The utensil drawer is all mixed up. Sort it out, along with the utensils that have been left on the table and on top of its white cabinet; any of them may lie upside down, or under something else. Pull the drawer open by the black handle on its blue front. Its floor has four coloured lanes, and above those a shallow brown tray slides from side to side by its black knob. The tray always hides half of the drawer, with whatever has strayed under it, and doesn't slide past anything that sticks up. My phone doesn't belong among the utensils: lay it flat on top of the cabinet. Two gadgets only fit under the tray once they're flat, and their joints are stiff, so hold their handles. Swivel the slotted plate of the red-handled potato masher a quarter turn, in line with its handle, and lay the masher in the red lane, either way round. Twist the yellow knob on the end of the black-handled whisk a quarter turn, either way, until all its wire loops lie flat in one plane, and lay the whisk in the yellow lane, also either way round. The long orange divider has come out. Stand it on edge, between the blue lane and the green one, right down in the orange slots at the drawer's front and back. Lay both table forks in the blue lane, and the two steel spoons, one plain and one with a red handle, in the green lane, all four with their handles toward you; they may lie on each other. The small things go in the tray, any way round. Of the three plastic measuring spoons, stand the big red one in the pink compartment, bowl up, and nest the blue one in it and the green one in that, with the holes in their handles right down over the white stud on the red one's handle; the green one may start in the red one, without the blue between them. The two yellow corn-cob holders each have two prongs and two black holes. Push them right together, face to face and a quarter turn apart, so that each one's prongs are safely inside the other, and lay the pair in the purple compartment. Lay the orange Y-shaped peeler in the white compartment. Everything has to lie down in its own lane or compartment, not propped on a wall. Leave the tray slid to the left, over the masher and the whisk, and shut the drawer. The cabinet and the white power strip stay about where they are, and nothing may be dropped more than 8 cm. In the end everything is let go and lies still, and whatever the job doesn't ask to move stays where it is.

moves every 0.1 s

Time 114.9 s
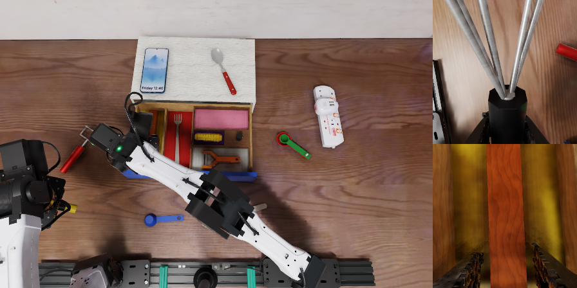C572 R449714324503586550600499495038 L402672271459591506517501598020

R501503498499500500462
R504503497498500499475
R503503497498500499475
R503503497498500499475
R503503497
R503503496
R504501495499499498490
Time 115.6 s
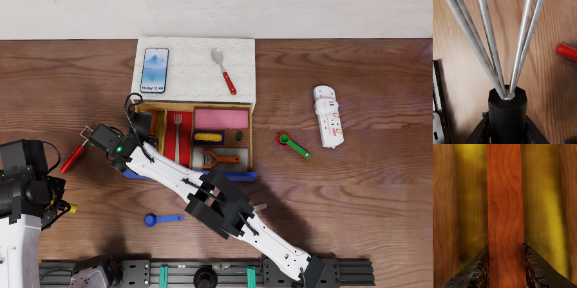C572 R449714324502586551600501495025 L402672271459591506517501598020

R504500493
R505497492501499497490
R504493492504498497490
R503489492507498497490
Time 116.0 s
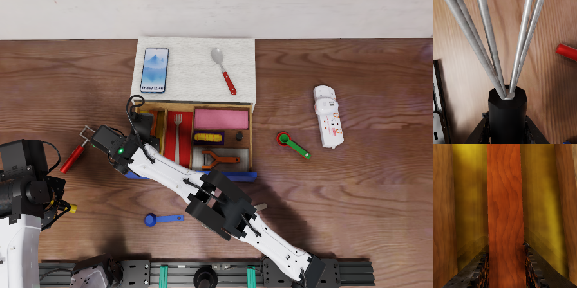C572 R449714324501585553600502493025 L402672271459591506517501598020

R503485493510498495490
R502483493513498495490
R502482494514498495490
R502482493514498495490
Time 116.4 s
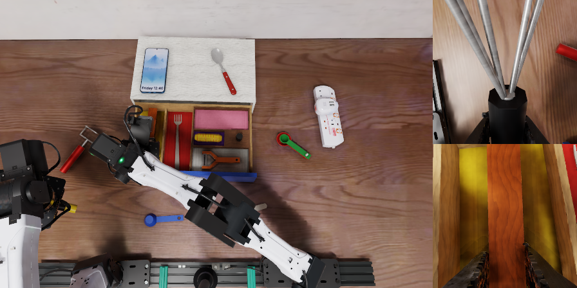C572 R449711323503578563600502493025 L402672271459591506517501598020

R502482494514497495490
R500478496514498496490
R498474499514498497490
R496467501513499498490
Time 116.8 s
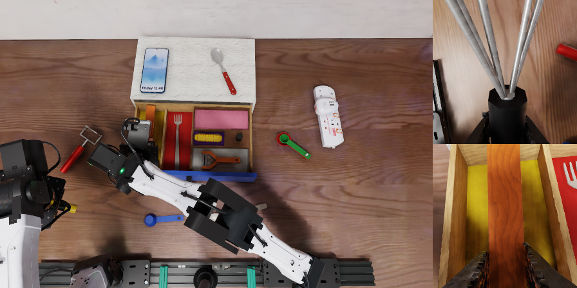C572 R449708323503569572600502494025 L402672271459591506517501598020

R496461503512499500490
R495454504510499501490
R495446505508499502490
R494436506508500504490
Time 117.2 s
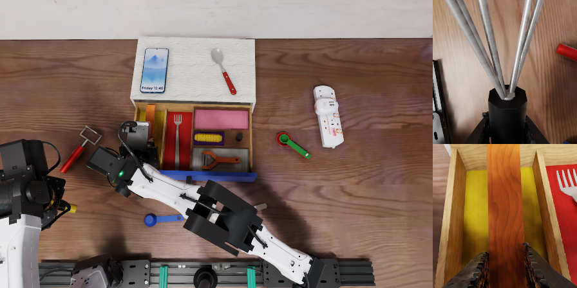C572 R451707322506567574600497494025 L402672271459591506517501598020

R489425507508499506490
R486417507508499509490
R486412507508499510490
R489418505508499509490
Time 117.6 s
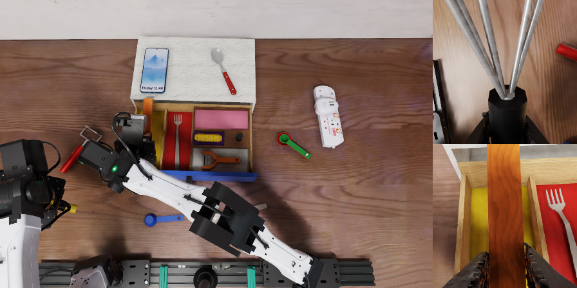C572 R450696323507566574600496494025 L402672271459591506517501598020

R493426503507499507490
R496438502506499505490
R496445502506499505490
R495450503506499506490
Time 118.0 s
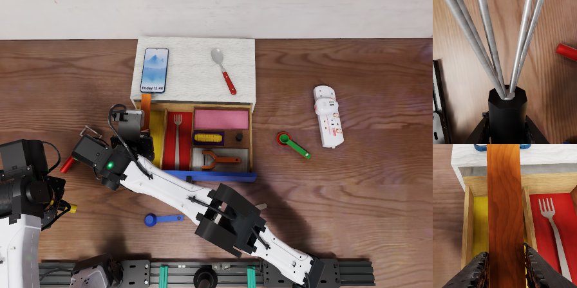C572 R451690323508567574600494494025 L402672271459591506517501598020

R494453503507499506490
R493455503507499507490
R494456503507499507490
R494456503507499507490
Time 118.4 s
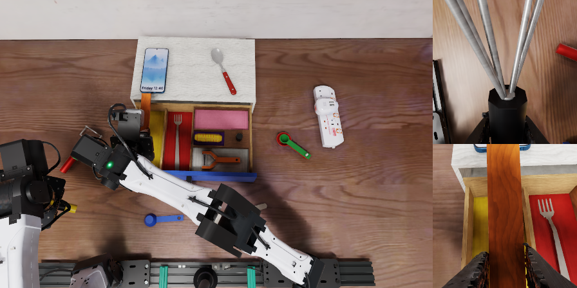C572 R451689322508567574600494494025 L402672271459591506517501598020

R494456503507499507490
R494459503506499506490
R496469502505499504490
R499486501503500501490
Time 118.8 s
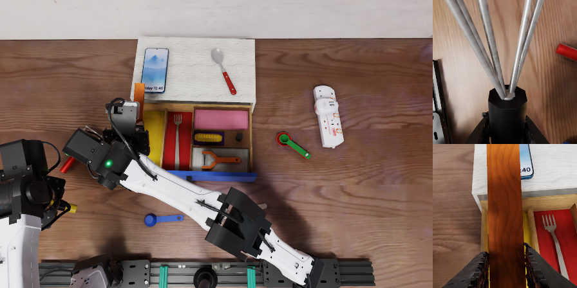C572 R449677323503563578600501495025 L402672271459591506517501598020

hold
R500508500
R500509500
R500508500
R500509500
R500508500
R500508500
R500508500
R500508500
R499508500
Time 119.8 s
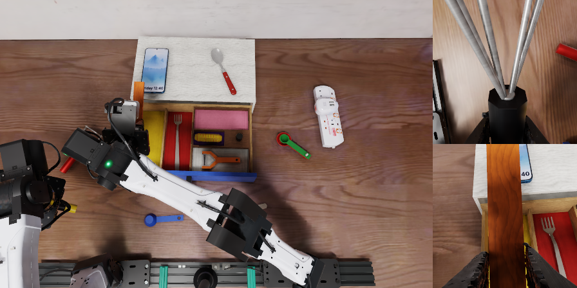C572 R449676323503562578600501495025 L402672271459591506517501598020

R499507500
R499504500
hold
R499497500
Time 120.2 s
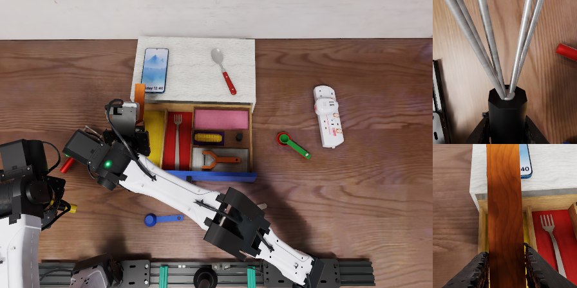C572 R449679323505563578600499495025 L402672271459591506517501598020

R499497500
hold
hold
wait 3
R515476498502507508490
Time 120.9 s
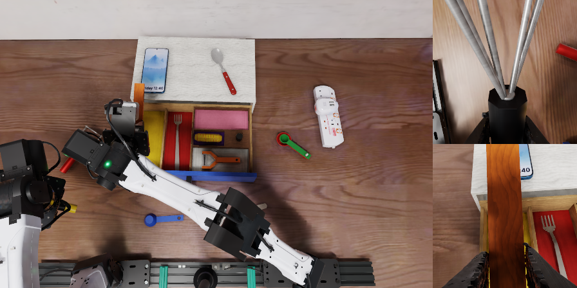C572 R449678323504563578600500495025 L402672271459591506517501598020

R530453496503513516490
R552447491502520517490
R569446488501525517490
R582463485498529513490
